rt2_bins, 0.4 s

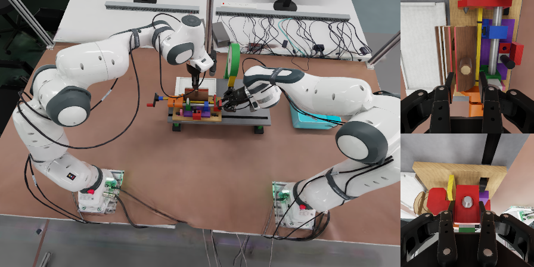R 414 -95 205, 0 72 -70, -100 -5 -5, 37. L 467 35 295, -1 -3 -100, -100 -3 1, 33. Camera -163 -22 1113, 41 2 -91, 7 -100 1

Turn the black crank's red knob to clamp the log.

0 128 136 128 128 129 128 255 115 188 129 94 128 127 159
